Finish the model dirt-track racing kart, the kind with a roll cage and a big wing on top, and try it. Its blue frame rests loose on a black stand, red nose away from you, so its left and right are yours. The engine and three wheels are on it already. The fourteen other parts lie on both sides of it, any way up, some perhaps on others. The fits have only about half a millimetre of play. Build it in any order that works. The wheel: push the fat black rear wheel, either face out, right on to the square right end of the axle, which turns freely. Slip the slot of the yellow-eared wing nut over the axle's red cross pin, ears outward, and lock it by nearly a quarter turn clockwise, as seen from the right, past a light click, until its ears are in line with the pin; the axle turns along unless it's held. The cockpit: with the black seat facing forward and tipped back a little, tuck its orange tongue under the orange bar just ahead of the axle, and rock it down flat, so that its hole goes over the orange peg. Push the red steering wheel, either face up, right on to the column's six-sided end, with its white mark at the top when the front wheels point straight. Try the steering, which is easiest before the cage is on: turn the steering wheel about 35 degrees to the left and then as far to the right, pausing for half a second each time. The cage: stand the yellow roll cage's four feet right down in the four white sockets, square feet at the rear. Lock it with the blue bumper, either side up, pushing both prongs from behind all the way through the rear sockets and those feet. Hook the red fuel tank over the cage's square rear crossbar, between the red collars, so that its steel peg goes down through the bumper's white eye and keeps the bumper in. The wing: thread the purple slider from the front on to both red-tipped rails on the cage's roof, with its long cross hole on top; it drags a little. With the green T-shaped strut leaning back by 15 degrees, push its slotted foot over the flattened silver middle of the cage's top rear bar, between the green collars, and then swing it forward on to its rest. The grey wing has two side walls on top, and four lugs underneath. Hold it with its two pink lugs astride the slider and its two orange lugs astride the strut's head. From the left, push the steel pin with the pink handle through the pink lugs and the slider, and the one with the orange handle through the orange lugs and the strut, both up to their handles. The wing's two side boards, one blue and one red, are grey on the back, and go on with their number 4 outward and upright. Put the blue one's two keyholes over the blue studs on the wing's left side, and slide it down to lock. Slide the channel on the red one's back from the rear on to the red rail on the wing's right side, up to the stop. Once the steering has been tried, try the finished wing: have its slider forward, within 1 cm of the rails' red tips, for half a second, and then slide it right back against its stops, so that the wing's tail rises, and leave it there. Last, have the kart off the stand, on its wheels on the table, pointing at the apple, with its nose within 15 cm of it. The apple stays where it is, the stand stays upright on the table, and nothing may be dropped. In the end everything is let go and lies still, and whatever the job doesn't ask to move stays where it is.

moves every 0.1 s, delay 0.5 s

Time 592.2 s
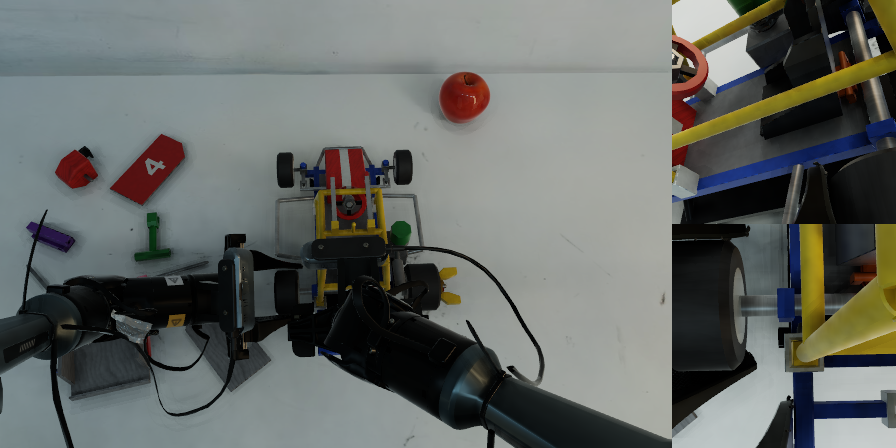C557 R505653312498593538600500506087 L488654323585544529504550413054

R499500501501500501509 L500500500500500500513
R501501498 L495501506500496500500
R502502496 L493501508500495501500
R503502496 L493501508500496501500
R503502496 L494501507500496501500
R503502497 L495500506500497501500
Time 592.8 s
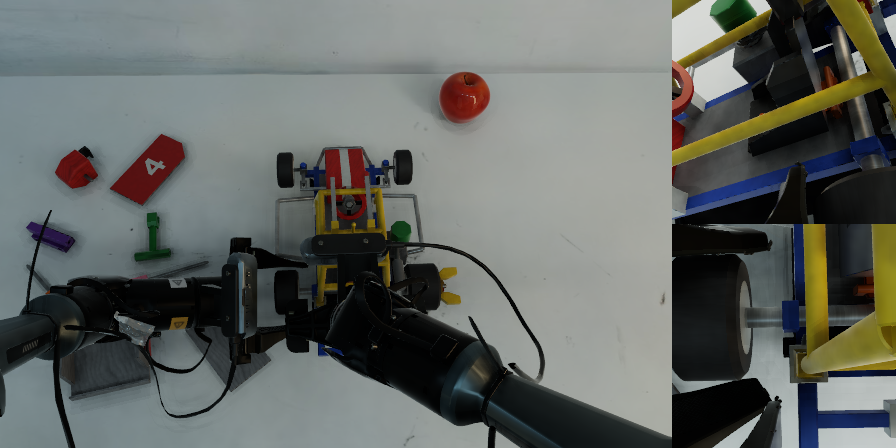C557 R504652313496592539600502506097 L490654321586543526500550414069

R502501498 L497500504
L498499502
L499499501
hold
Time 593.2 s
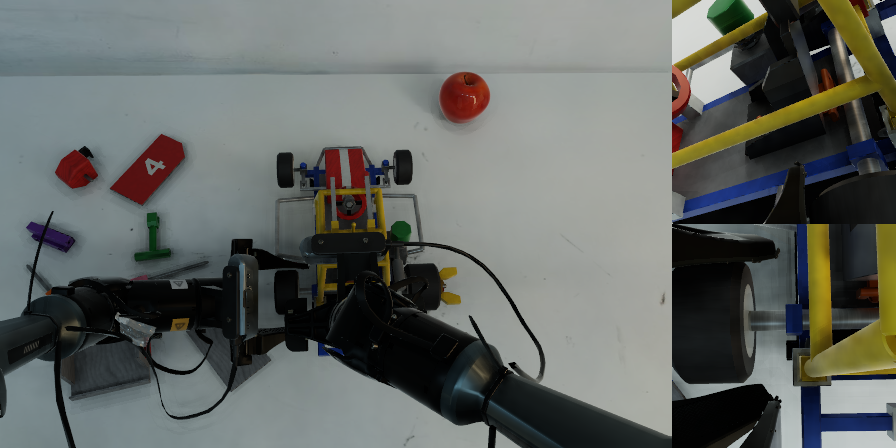C557 R504653313496592539600502506097 L490655321586543526501550414069

hold
hold
hold
hold
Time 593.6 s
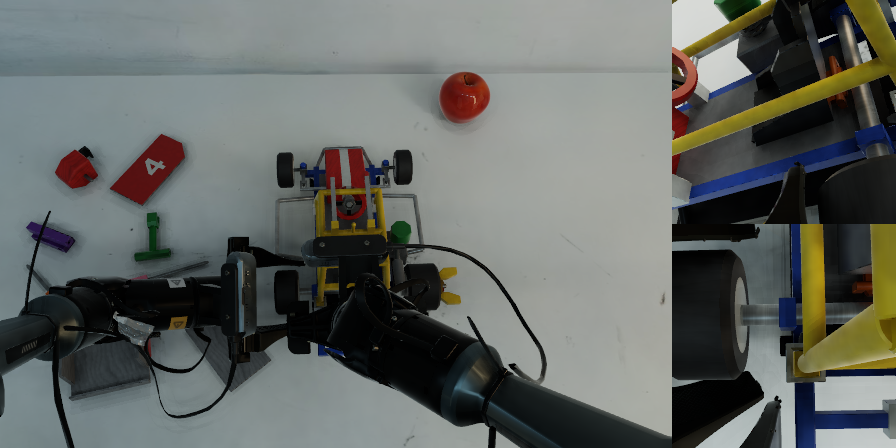C557 R505653313497592539600501506097 L489655322585544528502550414069

R500492496 L491496498
R500485493 L482492496
R501475491499501501500 L471487496499497500500
R502468491498503503500 L465485496498495499500
R502465492498504505500 L465484497498494499500
R503465496497507508500 L465489505497490499500
R505466499496510511500 L466493512495486500500
R504475501496509510500 L475497511495489501500
R507477503495511511500 L475501516494486502500
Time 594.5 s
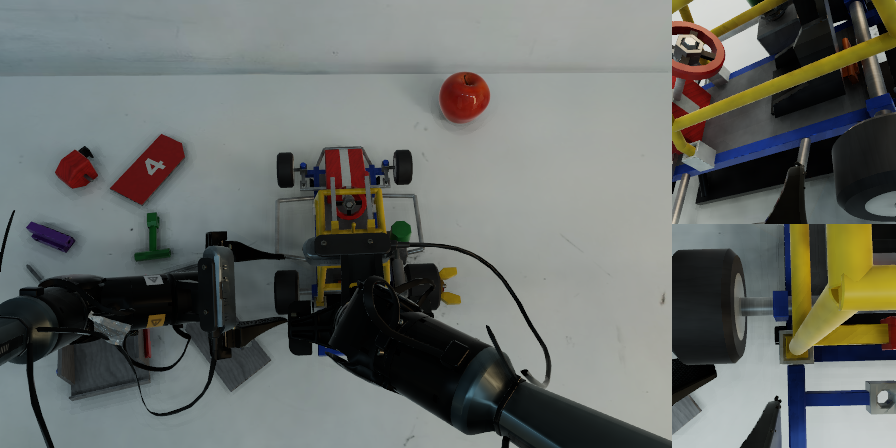C557 R506648311497592539600501505097 L481652323584544532506551414069

R508477503494513513500 L473504522493483503500
R509475502492514515500 L470505528493479504500
R508474502492515516500 L468503533493477504500
R507476501492515516500 L468502534494477503500
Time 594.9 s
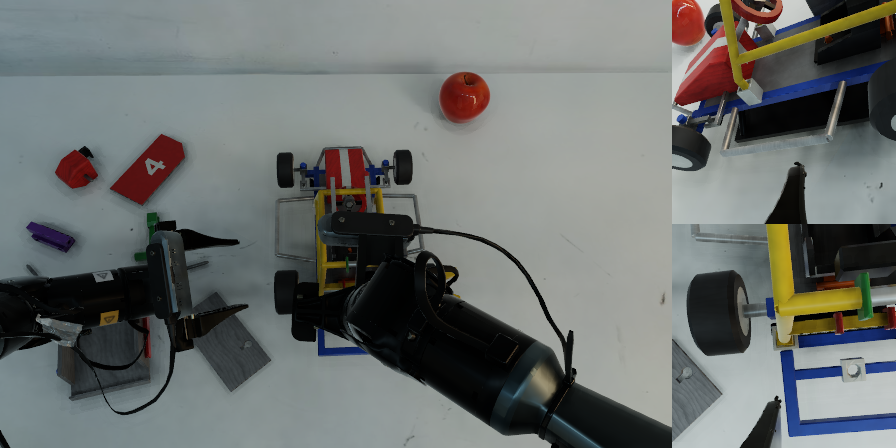C557 R507637309494593537600508497097 L469647326579545542518548414069

R507478501492515516500 L468502534495477502500
R506478501492515517493 L469502533495476502500
R505478501492514517493 L470503533495476501500
R504478500492514517491 L471504532495476501500
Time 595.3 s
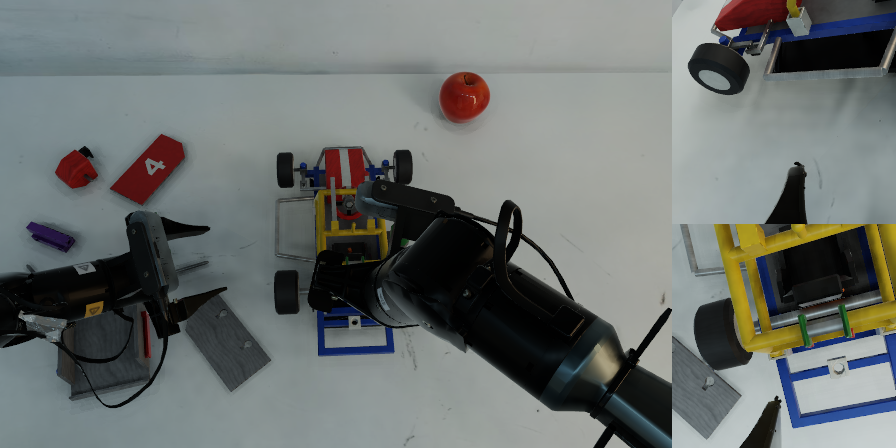C557 R511630310487594532596519482097 L461649332568551552534541415069

R503478500492514518495 L472504530495476500500
R503478500492514518493 L474504528495477499500
R502478501492513518494 L475504527496477499500
R502478501492513518492 L476503526497477499495
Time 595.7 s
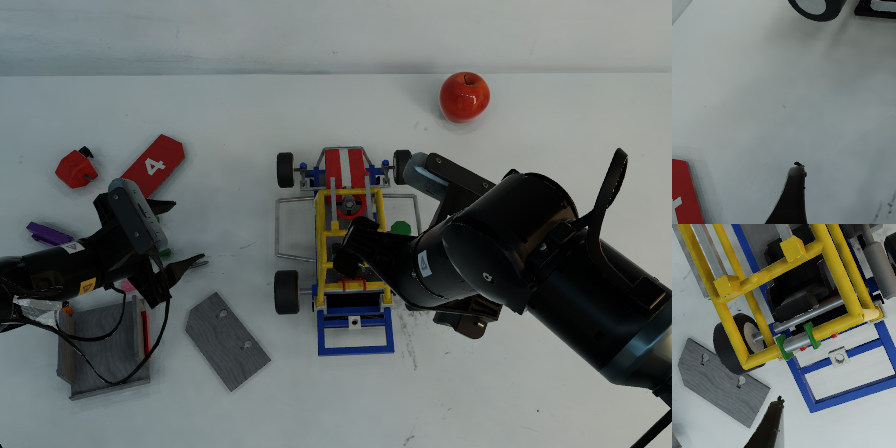C557 R514623310478594527588531464093 L450649343551556565554538425069

R502478500492513518495 L477503525498477498495
R501477501493513518493 L477502523498476498500
R501478500492513518495 L477501522498476497500
R501479500492512518492 L478501520499476497500
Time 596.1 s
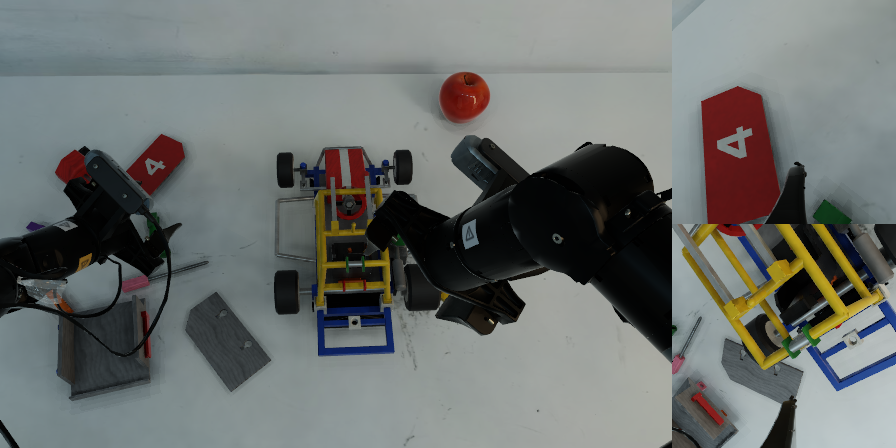C557 R517617310466591523574541447084 L439649352531560574573535441069

R501480500491512518494 L479500519500477497500
R501480500491512519493 L481501517501477497500
R500479501491512519495 L482501516501477497500
R500479501491511519493 L483500514503477496500
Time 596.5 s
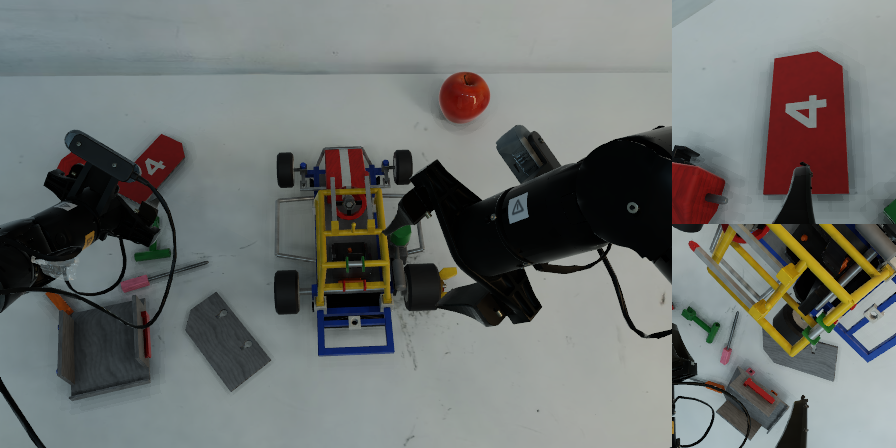C557 R518611311454586522557548433075 L430650360511561578587532463065

R500478502492511519495 L483499514504477497500
R501478502492511520500 L484499513504477497500
R501478502491511520500 L484500511503477497500
R501478504492511520500 L486502508503477496500
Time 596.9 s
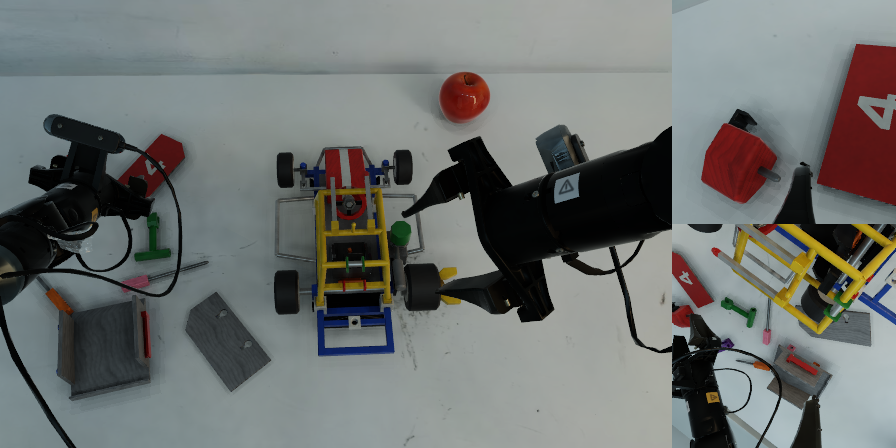C557 R520605311442578522538550422066 L422649365492562578596527488065

R500478505492511520500 L487502507503477496500
R500478505492511520500 L489504505504477495500
R501478507492511520500 L491504504504478495500
R502478508492511521500 L492507503504478495500
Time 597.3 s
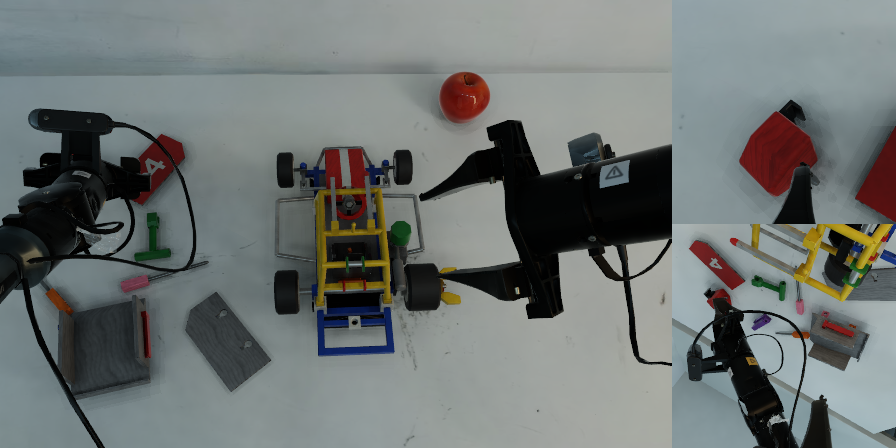C557 R521599311431569523518547414060 L416649369474560576596523515065

R503479509492511521500 L493508502504477495500
R503480509492511521500 L495511501504477495500
R503481509492511519500 L497512500503479495500
R502485508494508515500 L499510500502485496500
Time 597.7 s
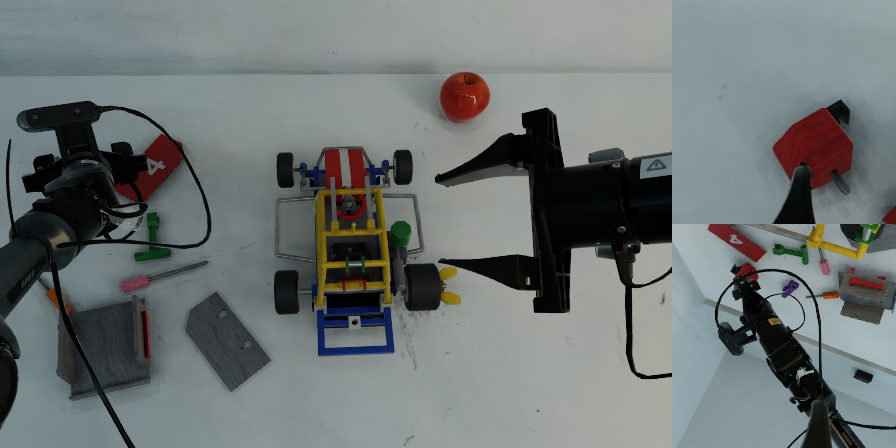C557 R521593311422557525500540408060 L411649371458559569590516541065

R502488508496507512500 L501509500501489498500
R502491507497506510500 L501508501501492498500
R502491507497506510500 L502508501501492498500
R503491508497506510500 L502509501501492498500
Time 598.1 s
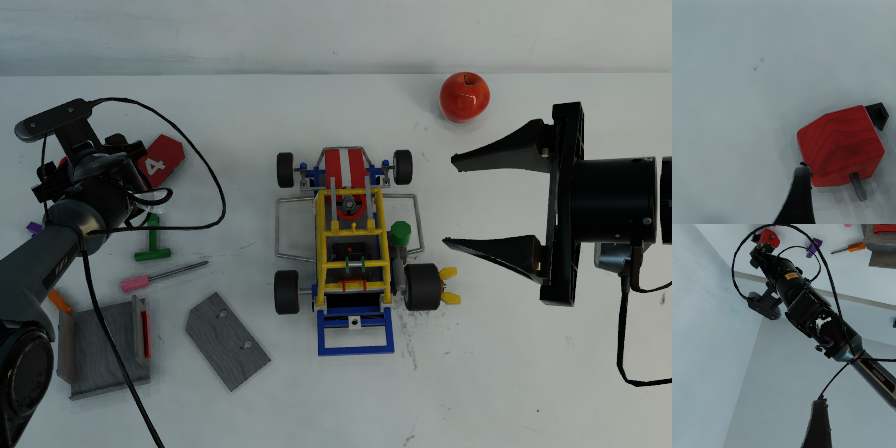C557 R522588312415544529483529406060 L408652372445559559577507564065

R503491508497506510500 L502510501501492498500
R503492507498505508500 L503507501501495500500
R502493506499503505500 L503504500
R502494506500503504500 L503501501
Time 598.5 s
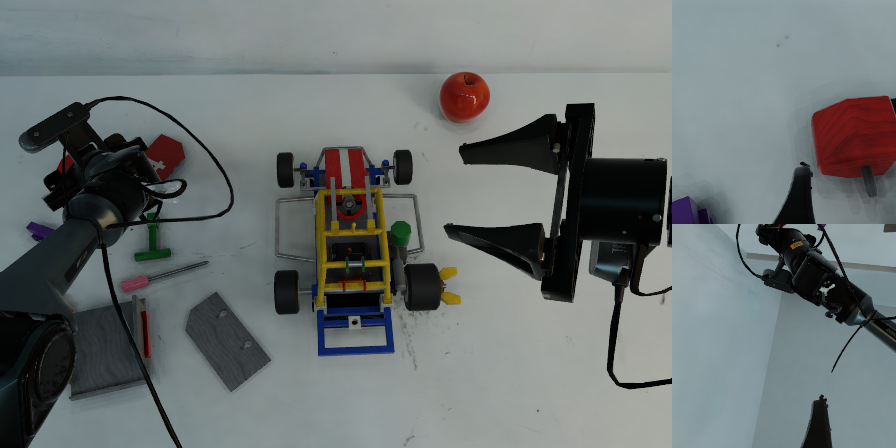C557 R523586313412536531475521405060 L407655371440560553567502574065

R502494506500502503500 L503500502
R502494506500502503500 L503500501
R501495505500502503500 L502500501
R500496504 L502499502
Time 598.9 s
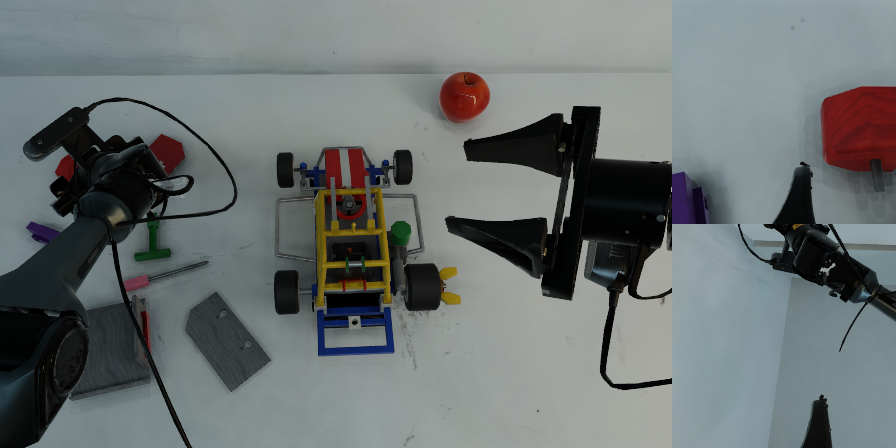C557 R523585313411532533471516406060 L407658371438562548561499580065

R500498503 L501499502
hold
hold
hold
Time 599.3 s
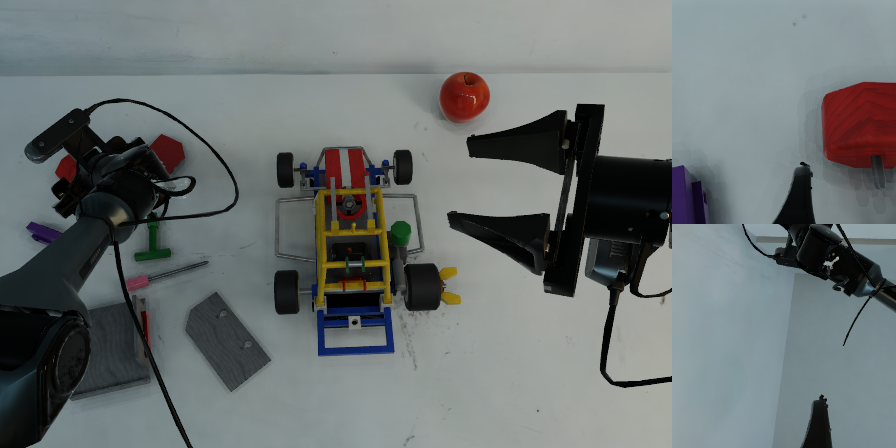C557 R523584314411530534469515406060 L407658371437561548560499580065

hold
hold
hold
L494506504
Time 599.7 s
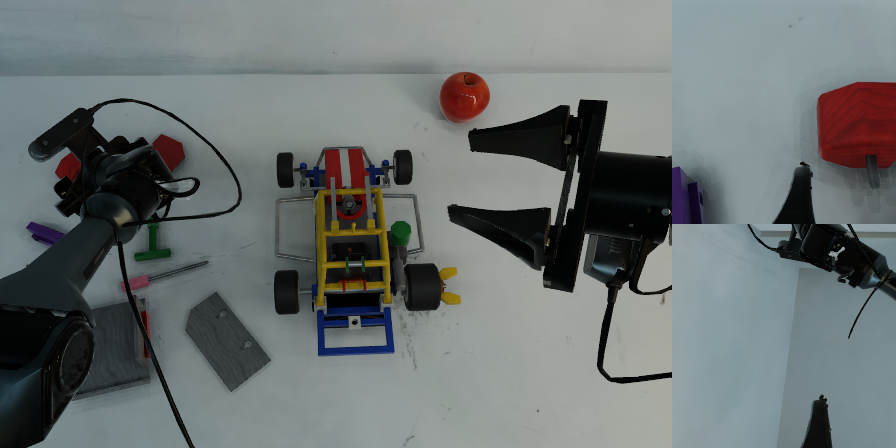C557 R523584315411529535468515406060 L407658371437561548561500580065

L489511508
L488512509499501500500
L486511509
L487509509
L489507508
L491507507
L493506505
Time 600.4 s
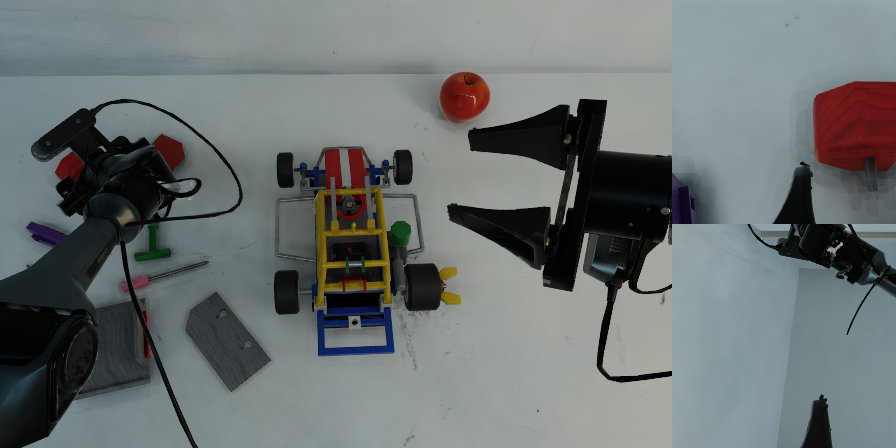C557 R523584315411529535468515406060 L407660373437560548561500580065

L493506505
L493506505
L493506506
L494505504
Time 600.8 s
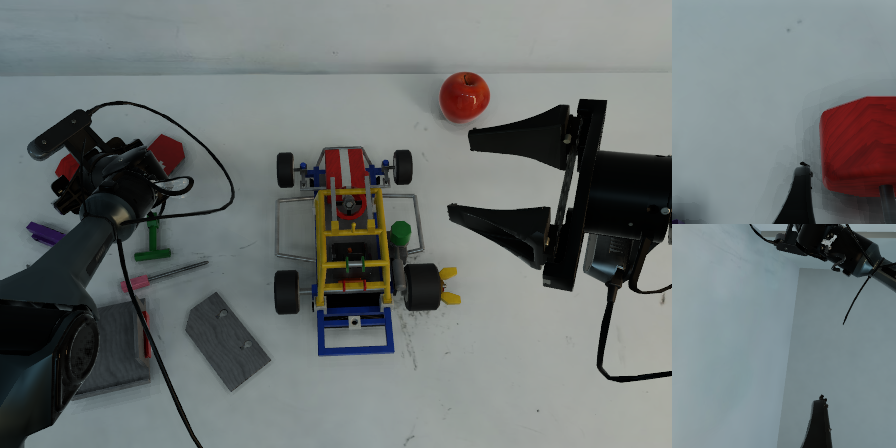C557 R523584315411529535468515406060 L403663375436560548561502579065

L496504502
L497502501
L498501501
L498502501
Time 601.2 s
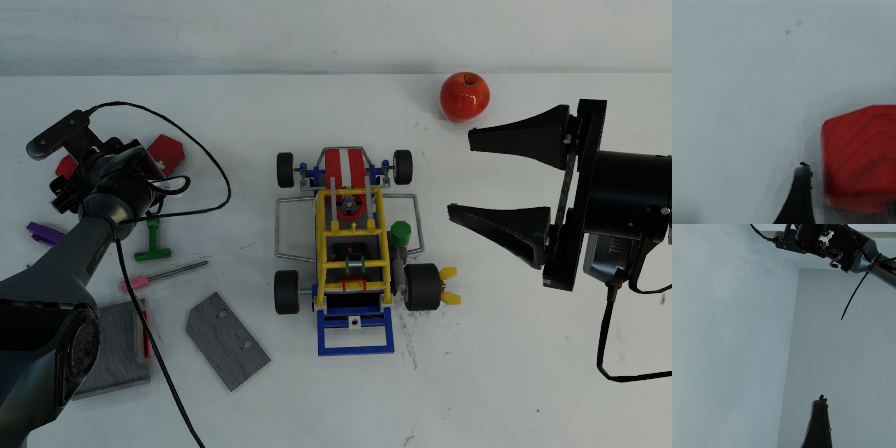C557 R523584315411529535468515406060 L402664377436560548561502579065

L498502501
L498501501
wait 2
L500500500500501500460
L500500500500501500460
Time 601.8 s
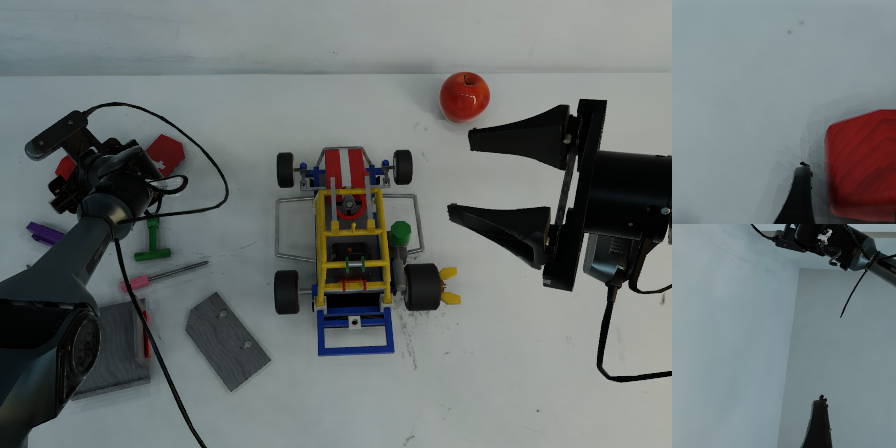C557 R523584315411529535468515406060 L401665377436560548561502579065

L500500500500500500460
L500500499500500500460
L500500499500500500460
L500500499500500500460
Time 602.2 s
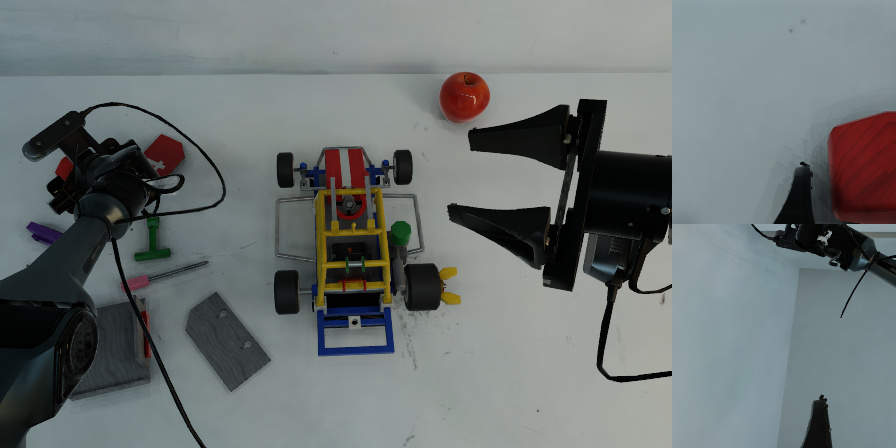C557 R523584315411529535468515406060 L400665377437561548561501579049

L500490499
L500479500
L508467501499504501490
L515457502500507503490
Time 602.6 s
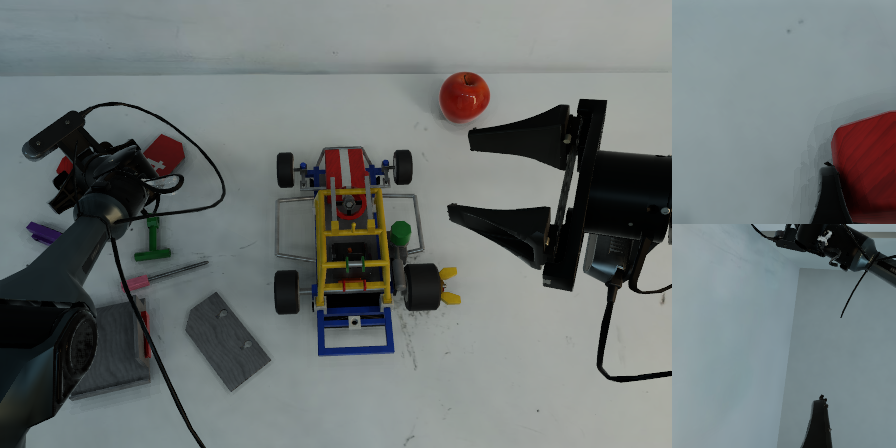C557 R523584315411529535468515406060 L400665377437561549561500579045

L519453502500509504490
L525455501499512505490
L530460500498514505490
L531465500498514505490
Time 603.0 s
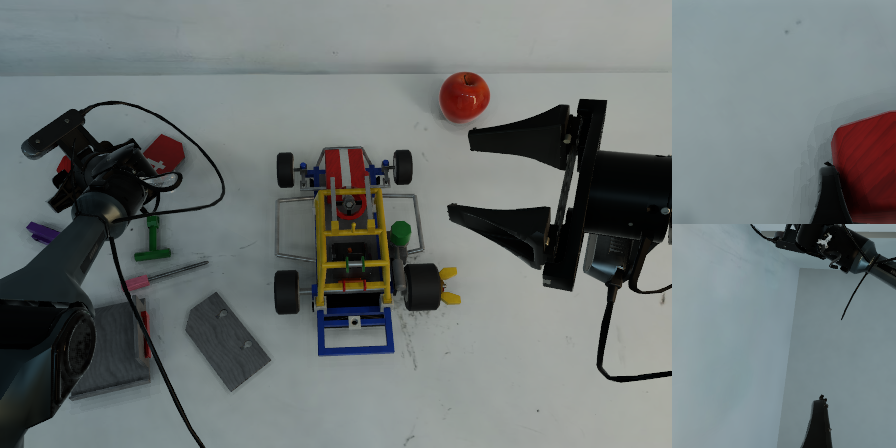C557 R523584315411529535468515406060 L401663377439562549563501578045

L531464501499516506490
L532462502500518506490
L528466502500516505490
L529465502501516506490
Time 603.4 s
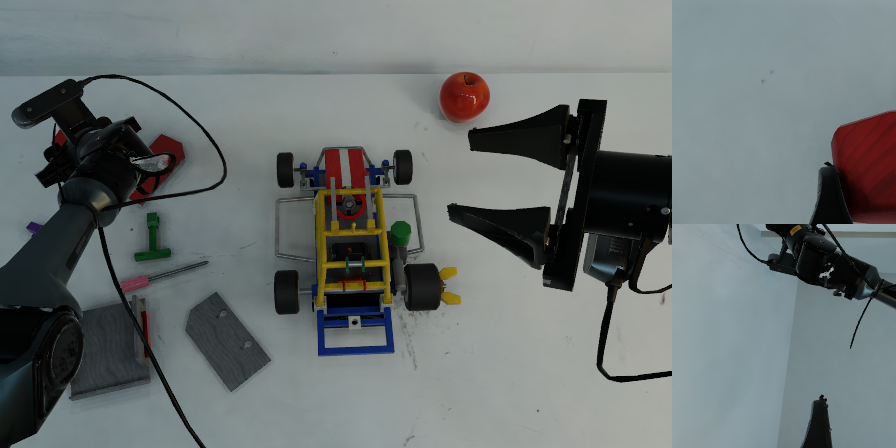C557 R523584315411529535468515406060 L406649378441560555571506570045

L530463501502518508490
L525470501502515506490
L526467501503516508490
L528464500503518509490
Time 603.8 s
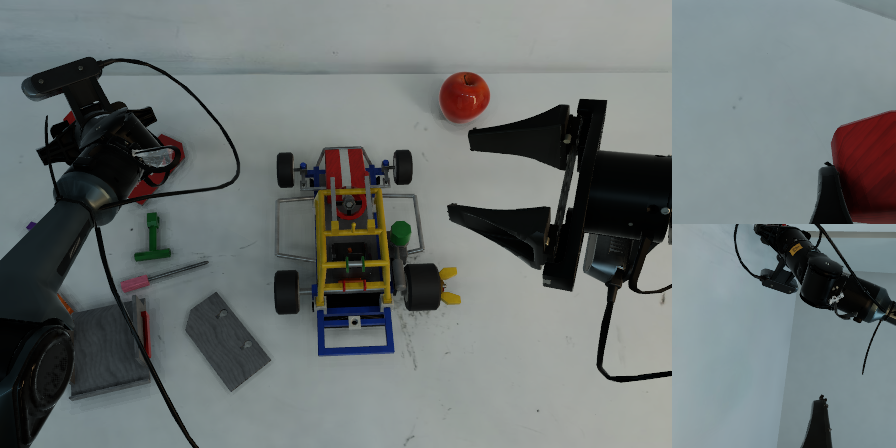C557 R523584315411529535468515406060 L414640378447558562581511558045

L523471500503515507490
L525468500504516508490
L527465499504518510490
L531462498505521512490
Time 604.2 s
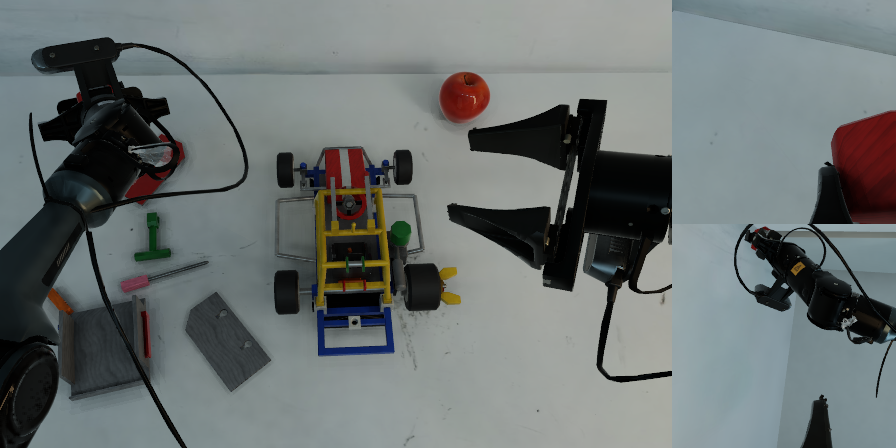C557 R523584315411529535468515406060 L421630378455554571588517544045

L534459497506522513490
L534461496507522513490
L533463495507521513490
L533465493508521514490
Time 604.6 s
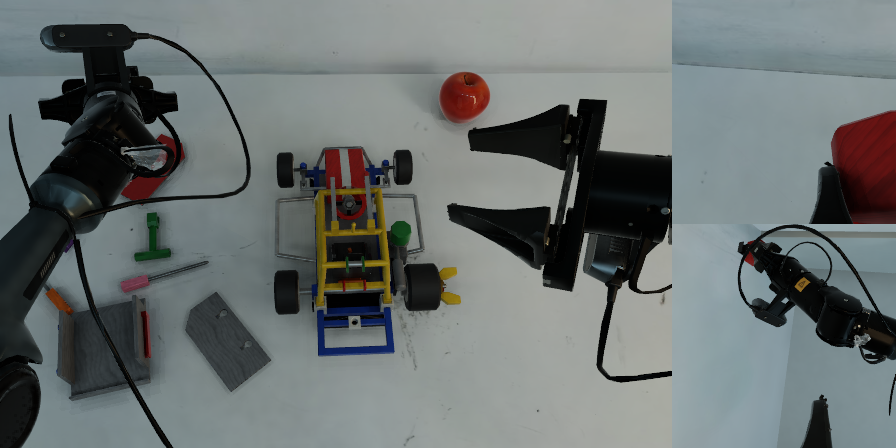C557 R523584315411529535468515406060 L427622378463550578593524529045

L533466492508521514490
L534467490508521514490
L534468489509521514490
L535470488509521514490
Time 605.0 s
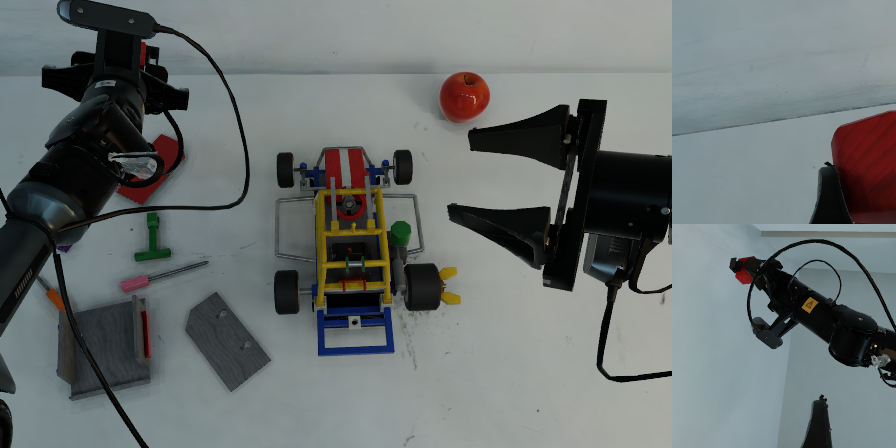C557 R523584315411529535468515406060 L436611377476542588593536508045

L535472487509521513490
L535473485509520513490
L535474483510520513490
L535476482510520513490
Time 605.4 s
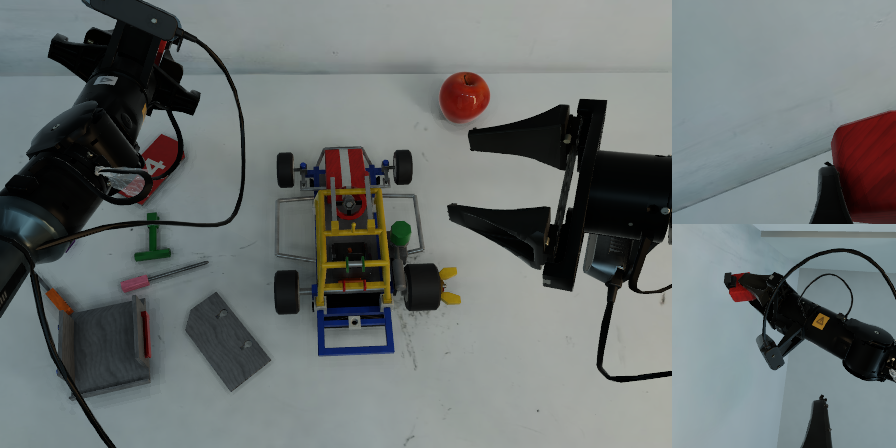C557 R523584315411529535468515406060 L445602375491533594586550491045

L535478481511520513490
L535480479511520513490
L535480478512519513490
L535481477512519511490
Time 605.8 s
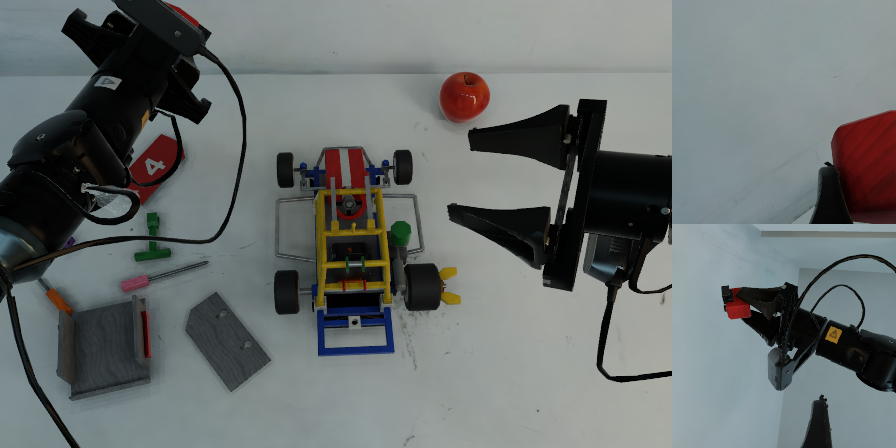C557 R523584315411529535468515406060 L455595371508526596574563477045

L535482475512519510490
L535484474512519510490
L535485472512520511490
L535487471512520511490
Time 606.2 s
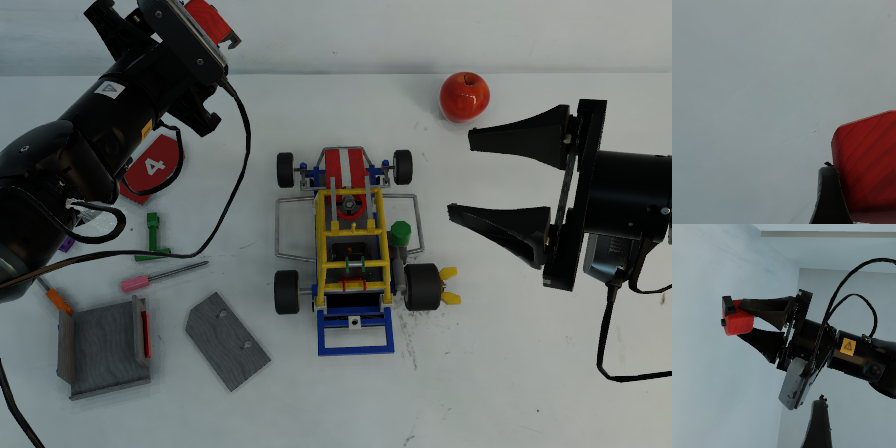C557 R523584315411529535468515406060 L465590365525519595556577469045

L535489470513520511490
L535490468513520510490
L535491467513520510490
L535493466513520509490
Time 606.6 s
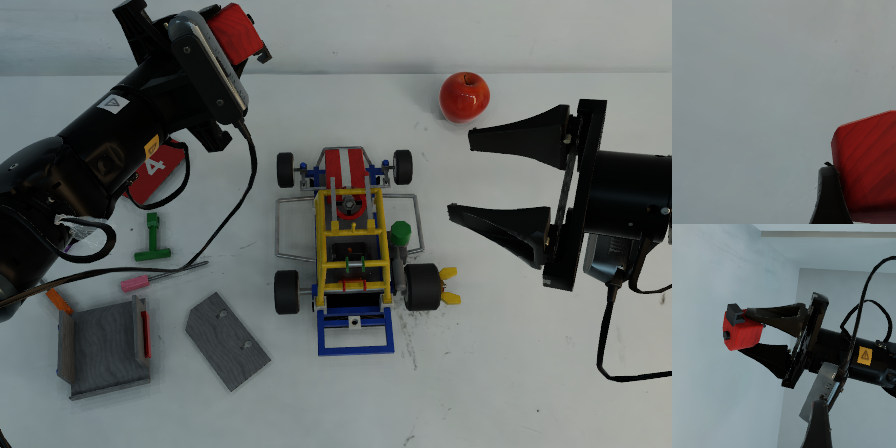C557 R523584315411529535468515406060 L474587358542513590539587469045

L534494466514520509490
L533495465514520508490
L533496464514520507490
L533497463515519506490
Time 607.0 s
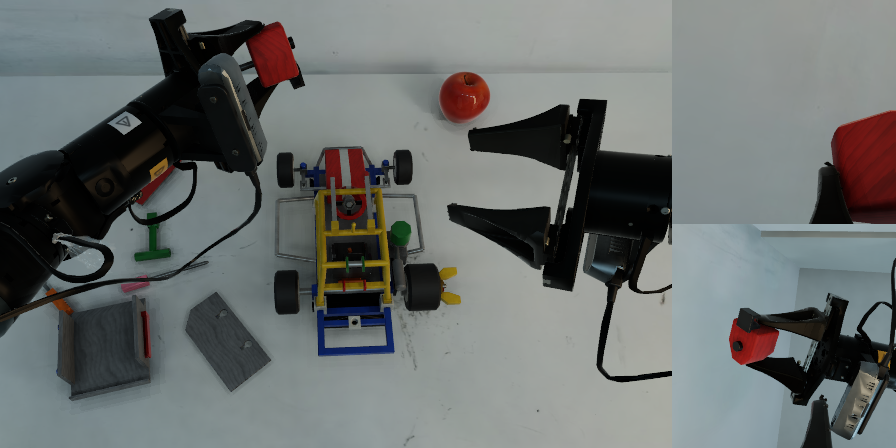C557 R523584315411529535468515406060 L484585349559510580520594474045

L534497463515519505490
L532498466515518504490
L528497470513516503490
L524499476511514502490
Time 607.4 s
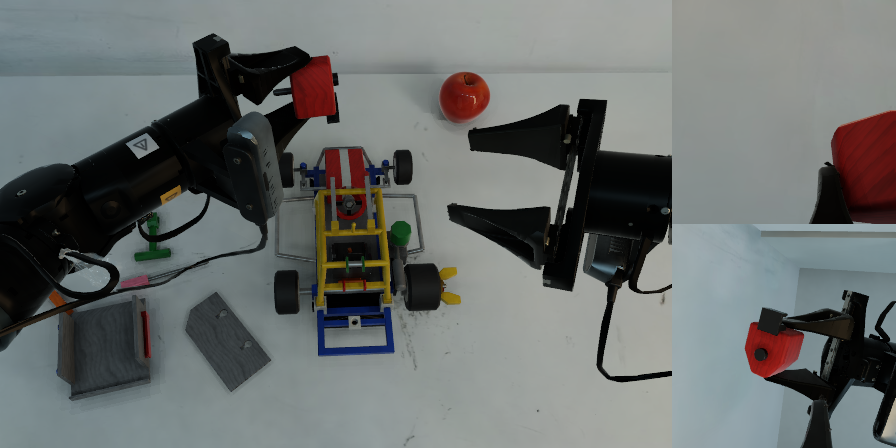C557 R523584315411529535468515406060 L494585340574507567504599485045

L517501485506509501490
L515502488504507500490
L514502490504506500490
L514502490504506499490
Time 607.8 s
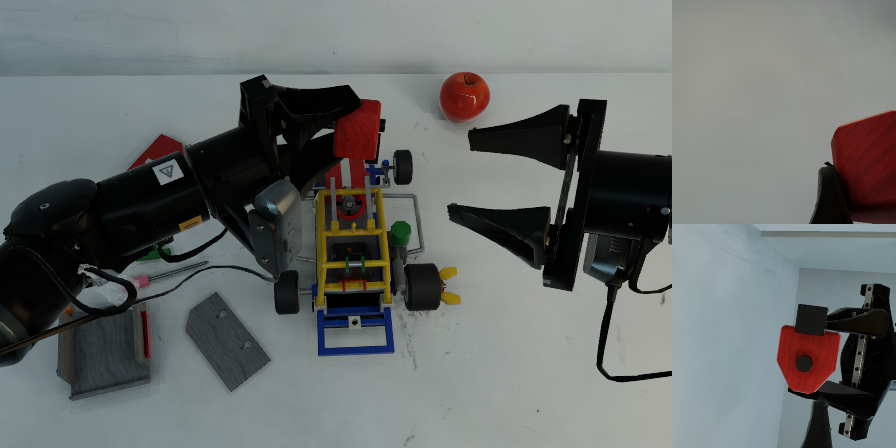C557 R523584315411529535468515406060 L504585329586504551495600501045

L513502491503506499490
L512502493502505499490
L511500493502504498490
L511500493502504498490
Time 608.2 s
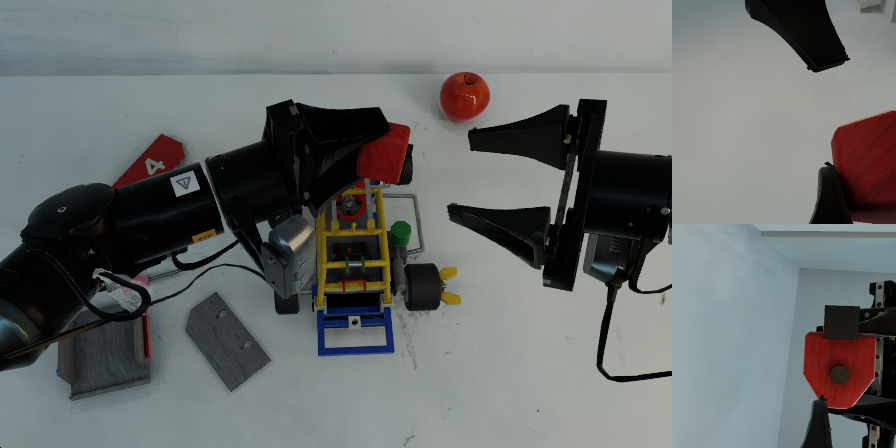C557 R523584315411529535468515406060 L509585324590502543493599511045

L511499494502504498490
L509499496501503498490
L506498497500502498490
L504497499
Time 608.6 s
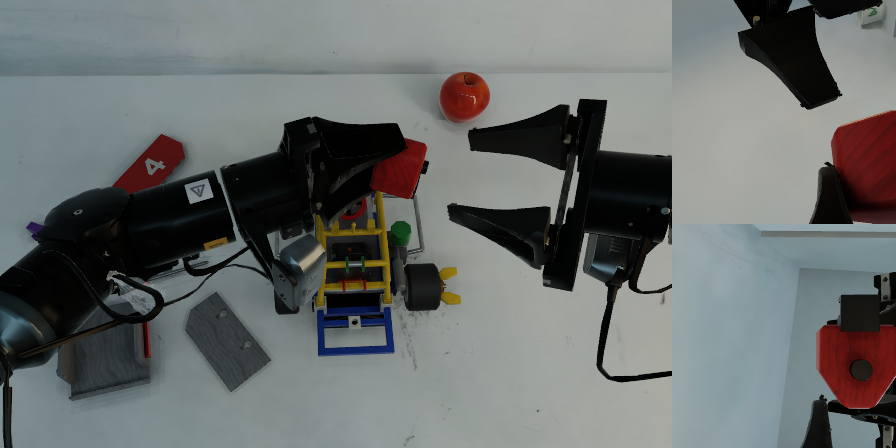C557 R523584315411529535468515406060 L512587321593501538492598516045

L504497499499502497490
L504497499499502497490
L504496499
L503496500
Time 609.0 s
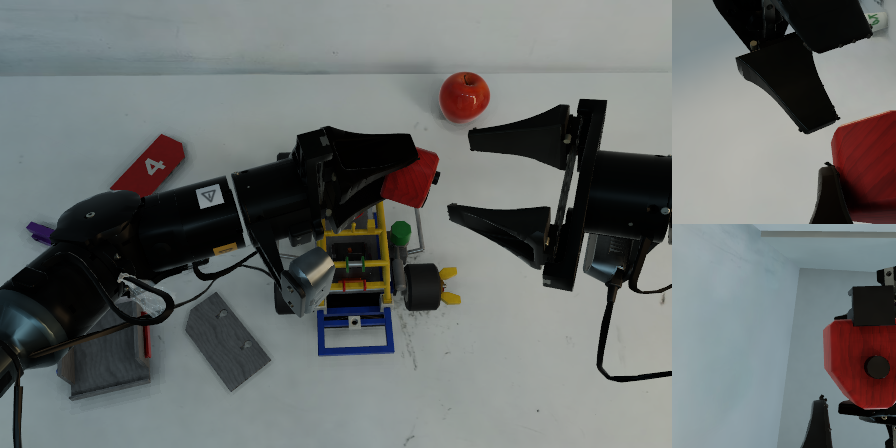C557 R523584315411529535468515406060 L514587320594501535492598519045

L502496500
L501497500
hold
hold
